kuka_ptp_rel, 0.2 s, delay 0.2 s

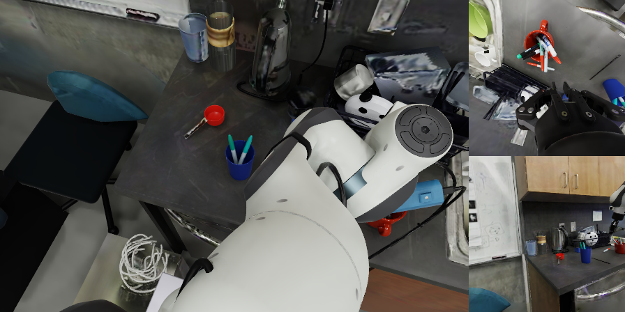R joints -20 -27 -3 -155 12 148 -59, 434 -162 181, 38 -1 -93, -39 90 -17, 26. Camera 14 -17 836, 47 17 -86, 31 -95 -2

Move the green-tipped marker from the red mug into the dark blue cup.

PTP_REL {A1 -1.58, A2 0.32, A3 1.21, A4 -0.23, A5 -1.43, A6 1.15, A7 2.38}
